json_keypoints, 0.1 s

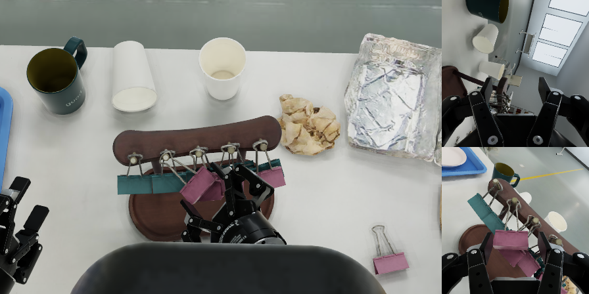R 346 20 191, 72 49 -49, 68 -61 40, 64. L 320 249 213, 92 -31 -22, 28 16 95, 67. Camera 48 -13 1149, 35 1 -94, 2 -100 0
{"right": {"points": [259.1, -38.7, 249.8, 317.3, 45.7, 174.4, 374.9, -5.8, 208.6]}, "left": {"points": [209.4, 286.6, 239.6, 332.6, 255.9, 254.1, 307.9, 242.2, 171.3]}}

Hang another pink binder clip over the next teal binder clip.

{"right": {"points": [259.0, -38.7, 249.7, 316.2, 46.6, 173.8, 376.0, -6.9, 209.3]}, "left": {"points": [209.5, 286.5, 239.6, 332.6, 255.9, 254.2, 307.9, 242.2, 171.3]}}
